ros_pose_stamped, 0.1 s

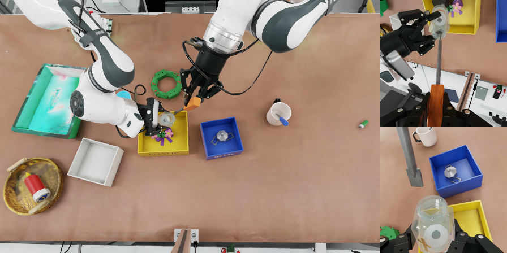R 549 -73 214, -16 59 -79, 97 -3 -22, 55. L 575 25 426, 55 -39 -74, 12 91 -40, 22. Camera 860 33 1039, -32 -1 -95, 0 100 -1
right_pose: {position: {x: 0.5495, y: -0.0727, z: 0.2141}, orientation: {x: -0.702, y: -0.634, z: -0.147, w: 0.290}}
right_gripper: {position: 0.0553}
left_pose: {position: {x: 0.5747, y: 0.0254, z: 0.4258}, orientation: {x: -0.004, y: 0.933, z: -0.212, w: 0.292}}
left_gripper: {position: 0.0216}

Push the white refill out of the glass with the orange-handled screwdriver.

right_pose: {position: {x: 0.5511, y: -0.0710, z: 0.2125}, orientation: {x: -0.702, y: -0.635, z: -0.147, w: 0.289}}
right_gripper: {position: 0.0151}
left_pose: {position: {x: 0.5748, y: 0.0258, z: 0.4267}, orientation: {x: -0.007, y: 0.934, z: -0.209, w: 0.291}}
left_gripper: {position: 0.0000}
